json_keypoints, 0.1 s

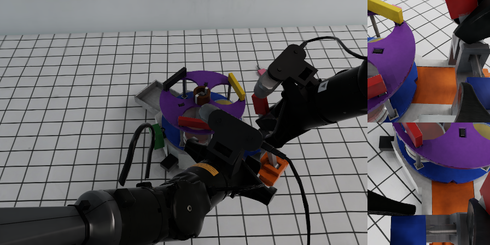R 364 -81 159, 40 47 -79, 77 -64 0, 12. L 312 -49 140, 67 -56 -49, -64 -77 0, 24. Camera 17 48 581, 64 1 -77, -1 -100 -2
{"right": {"points": [315.5, -137.3, 253.7, 351.3, -70.7, 159.2, 375.8, -91.3, 159.4]}, "left": {"points": [232.0, 18.3, 198.9, 297.9, -65.9, 140.2, 326.1, -32.3, 140.0]}}

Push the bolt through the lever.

{"right": {"points": [314.4, -134.9, 255.3, 351.2, -70.1, 160.4, 370.2, -85.9, 160.2]}, "left": {"points": [234.1, 19.0, 199.1, 307.6, -56.6, 140.9, 320.5, -41.3, 140.9]}}
